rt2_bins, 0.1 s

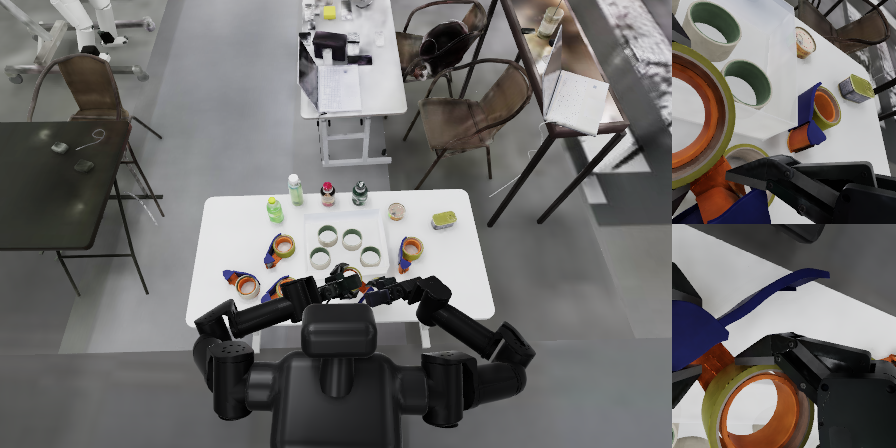R 376 -108 122, 21 53 -82, 87 29 41, 44. L 424 -36 134, 55 -53 -64, -83 -39 -40, 90. Camera -100 -17 1474, 49 3 -87, 3 -100 -2

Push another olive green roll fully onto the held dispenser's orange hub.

0 128 128 128 128 128 128 255 128 128 128 128 128 128 0
